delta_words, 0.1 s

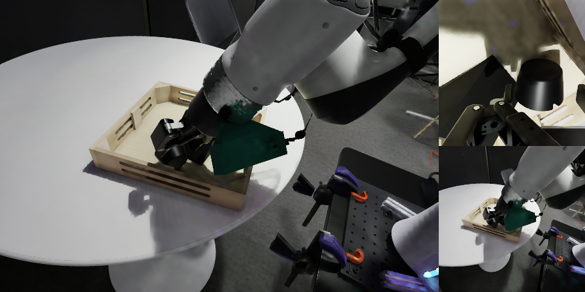R -48 321 324, -47 86 21, -77 -28 -57, 71. Camera 375, 7 68 73, 99 -10 0

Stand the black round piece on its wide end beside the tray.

R left 6 down 16 tipright 1 close 1
